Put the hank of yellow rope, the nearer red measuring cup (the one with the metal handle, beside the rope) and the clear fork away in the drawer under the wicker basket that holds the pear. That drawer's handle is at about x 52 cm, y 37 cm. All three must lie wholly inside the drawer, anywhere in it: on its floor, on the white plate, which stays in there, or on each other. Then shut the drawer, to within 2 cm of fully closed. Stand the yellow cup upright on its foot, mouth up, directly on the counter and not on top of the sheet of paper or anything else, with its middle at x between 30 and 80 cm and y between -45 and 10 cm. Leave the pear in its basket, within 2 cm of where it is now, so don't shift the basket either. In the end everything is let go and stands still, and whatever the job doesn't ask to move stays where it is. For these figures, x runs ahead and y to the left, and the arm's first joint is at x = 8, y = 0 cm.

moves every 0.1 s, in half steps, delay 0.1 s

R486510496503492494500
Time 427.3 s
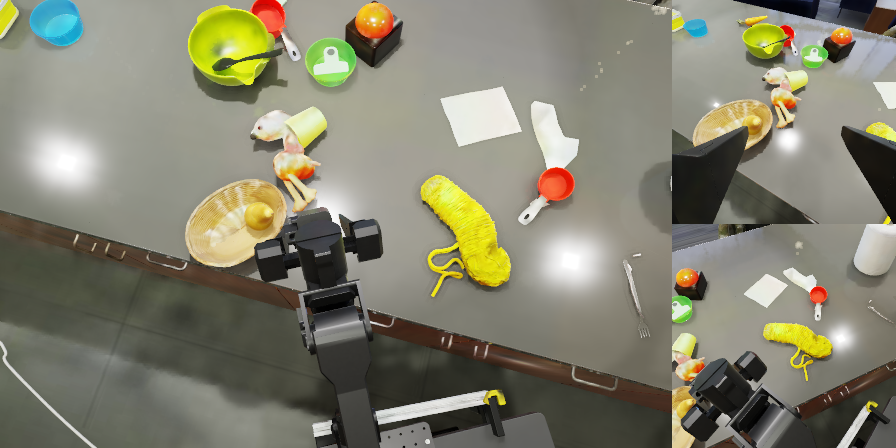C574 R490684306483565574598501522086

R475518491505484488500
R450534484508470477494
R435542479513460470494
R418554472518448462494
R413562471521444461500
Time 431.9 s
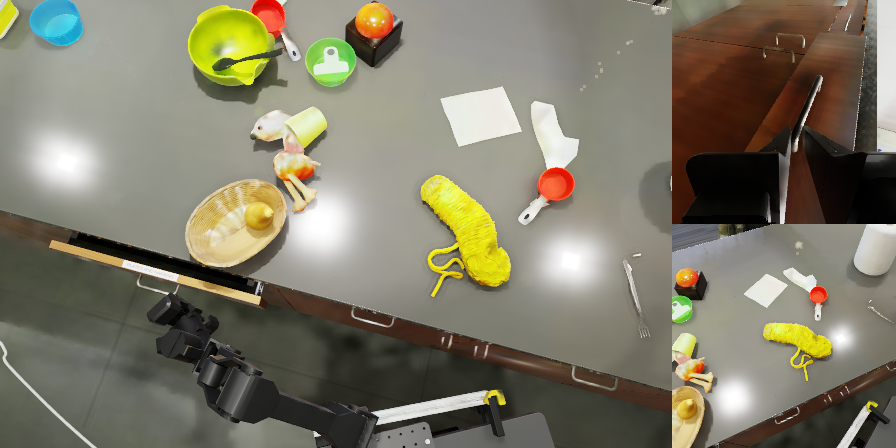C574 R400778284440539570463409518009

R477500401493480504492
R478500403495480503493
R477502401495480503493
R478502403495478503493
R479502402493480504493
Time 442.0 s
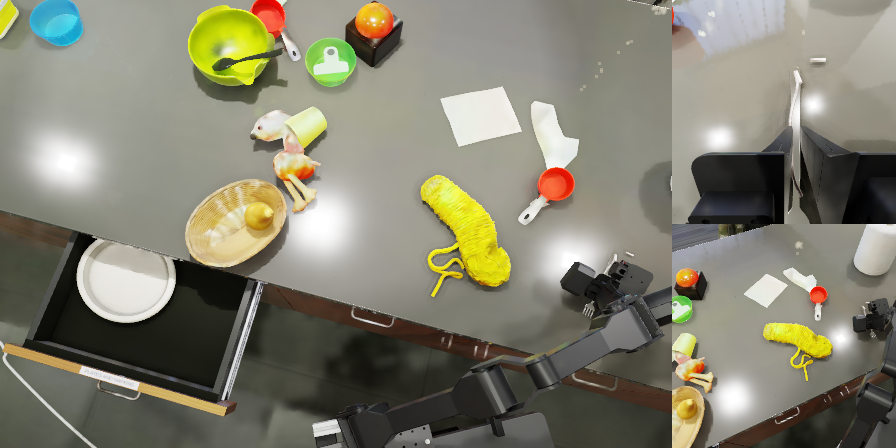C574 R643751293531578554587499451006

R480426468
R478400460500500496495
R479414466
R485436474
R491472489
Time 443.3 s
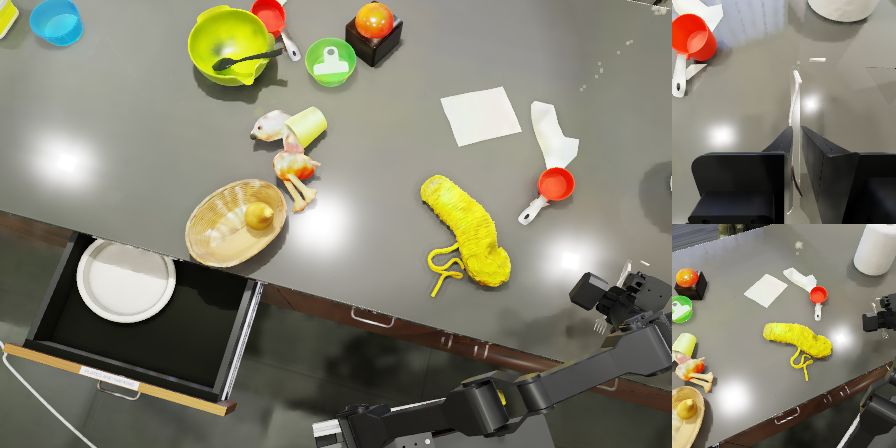C574 R634730284532578554587498451006

R394492502500490500495
R370490501500488500495
R358484504500486500495
R354486501500484500495
R352486502500482500495
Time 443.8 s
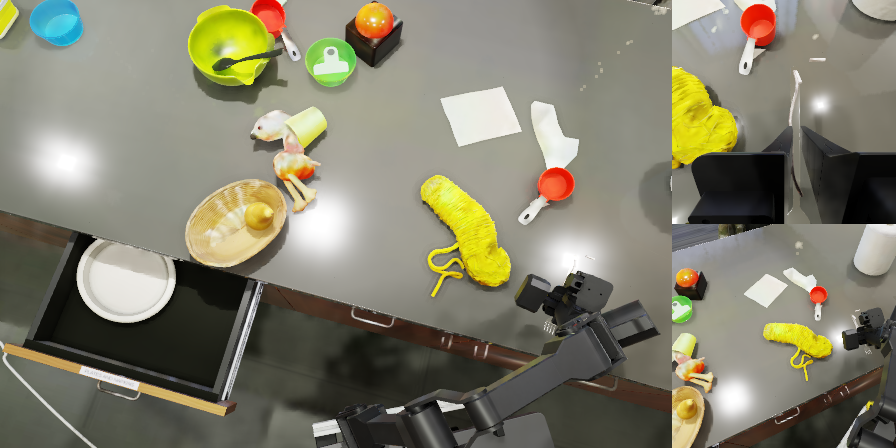C574 R606727285527577557591498459006

R352486502498480501495
R354484501500478500495
R352484502500476500495
R352486502500472500495
R351484501498468501495
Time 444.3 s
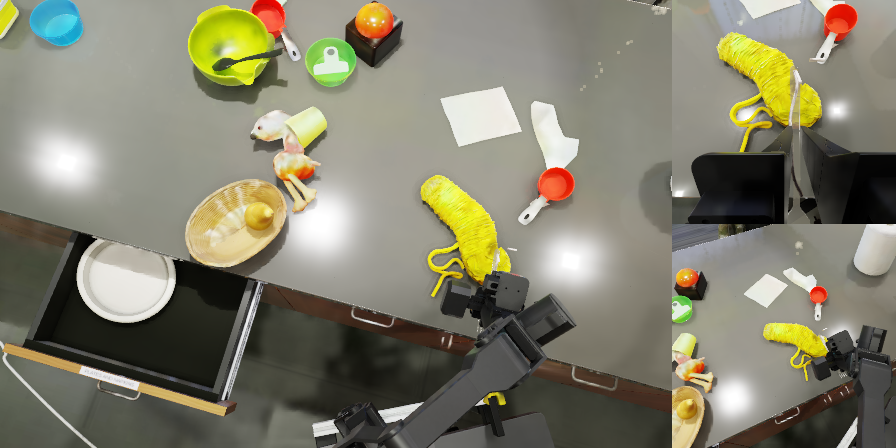C574 R569722286515577561598498478006

R353484500500464500495
R350484499500460500495
R352488498500456500495
R351488496500450500495
R351490492498446501495
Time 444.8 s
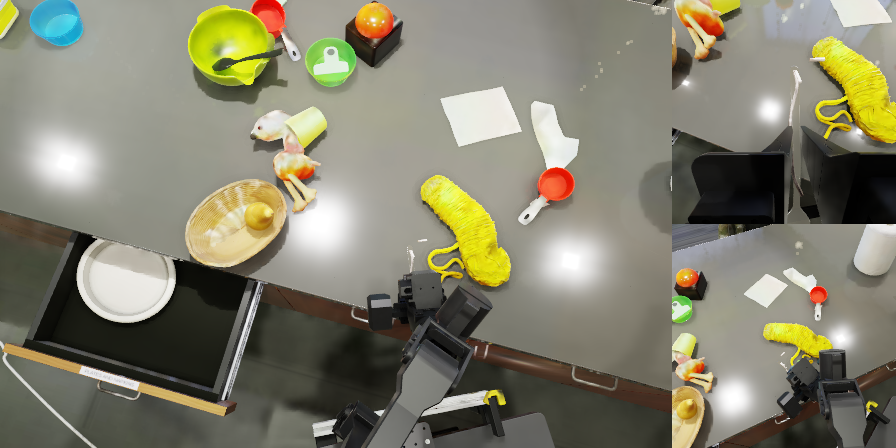C574 R528718286491578562599498517006

R349492488498442501495
R350494485500440500495
R351496483500436500495
R351498480500434500495
R352500477500436500495
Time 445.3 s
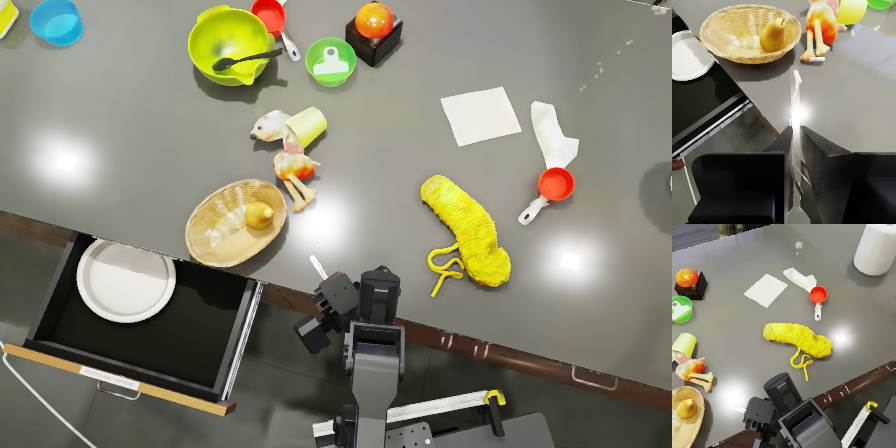C574 R494716282463578550579499561006

R353502475500436500495
R354504472500438500495
R354506469501442502495
R356510464501446502495
R358512463500448500495
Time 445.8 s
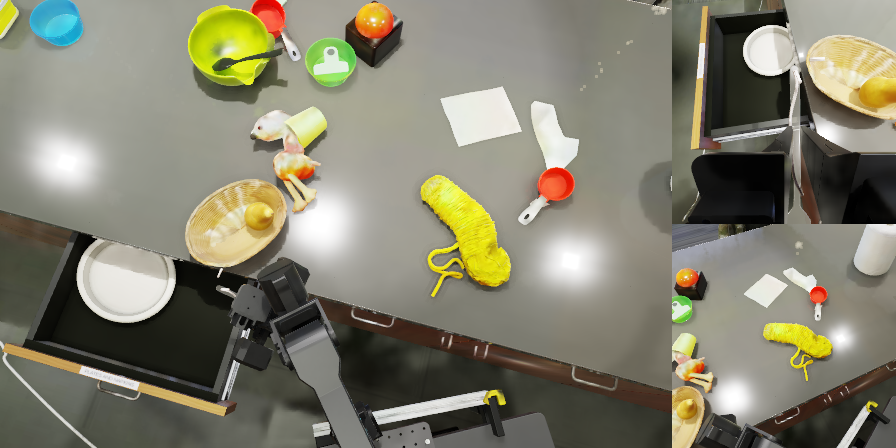C574 R453718275441578521532499595006

R359514457500452500495
R361516456503456501495
R364520453501460502495
R367522451501464502495
R392536459500472500495
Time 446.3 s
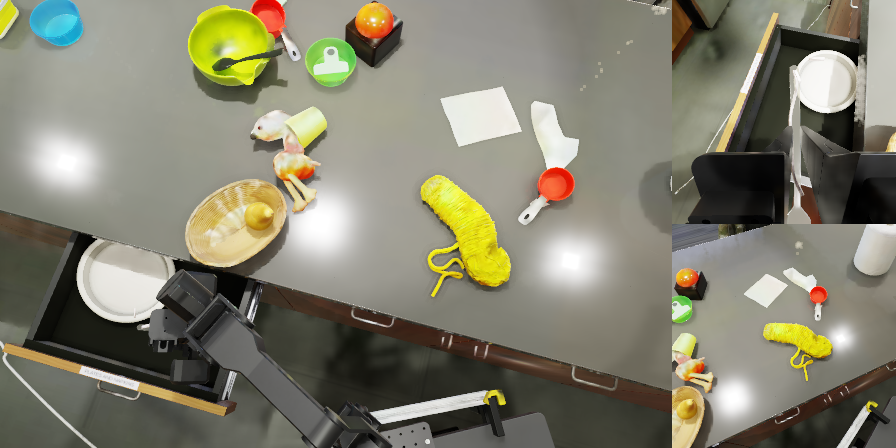C574 R419723263437578497495499600006

R412550469500478500495
R440578488500488500495
R459600496501494502495
R483628507
R494642515500502500495
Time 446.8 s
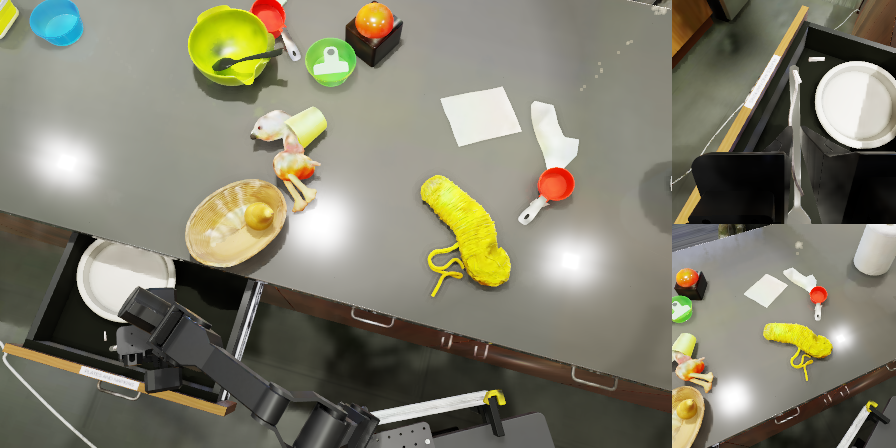C574 R405745260438578491484499599006

R501644518500504500495
R501638518500504500495
R501614513
R500590509
R499560503
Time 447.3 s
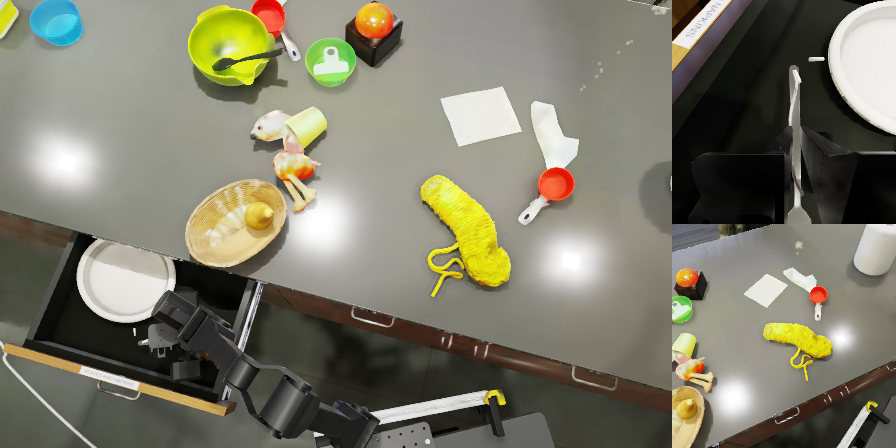C574 R406774263438578492487500599006

R500542500
R500522500500502500514
R500506500500502500514
R500500500500500500514
hold
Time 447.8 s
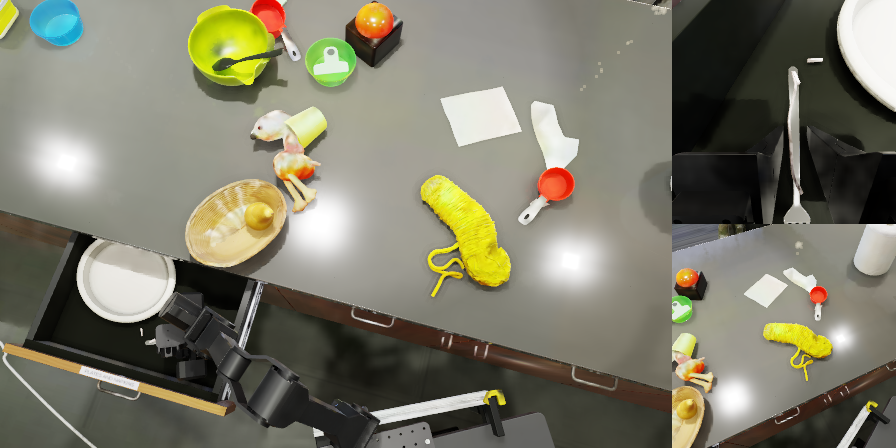C574 R406782263438578493487500599020

hold
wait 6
R500478500
R500458500
R500420500
R502396499
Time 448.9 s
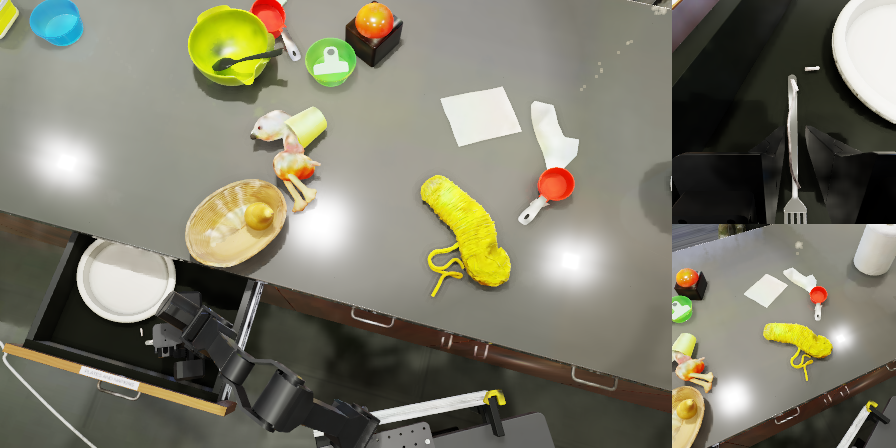C574 R406774263438578492487500599019

R502370499
R502360499
R511368503500502500540
R522378506503502501540
R545408519504506500540
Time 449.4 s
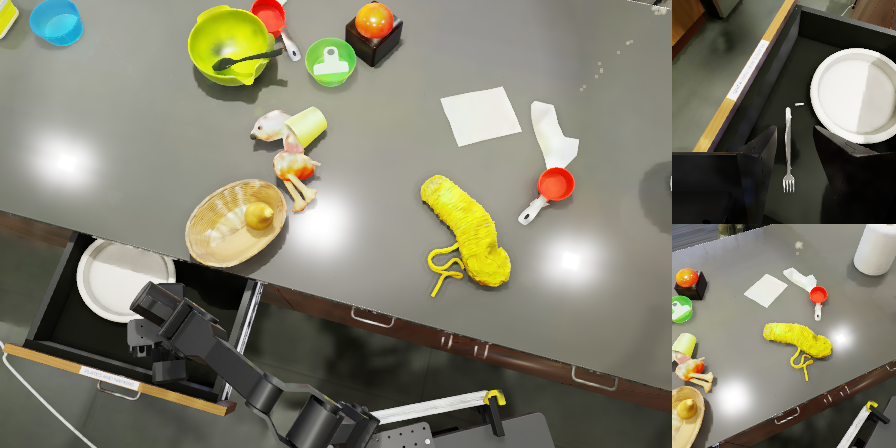C574 R407742264438578493488499599055

R561432528504510500531
R587456545506516499519
R608468554508520498500
R622476558507524496500
R627476560509528495500
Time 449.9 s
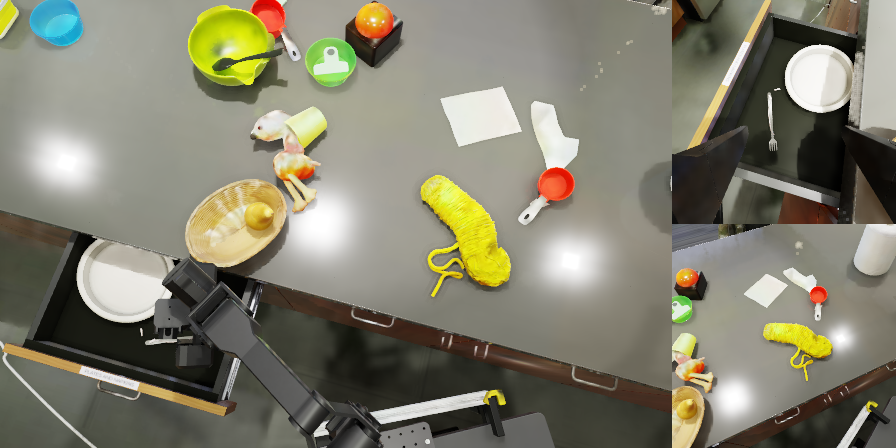C574 R430729275439579507502494600087

R632480559509530495500
R631480558510532497500
R632484557509534495500
R633486554506534494500
R635490553506536494500
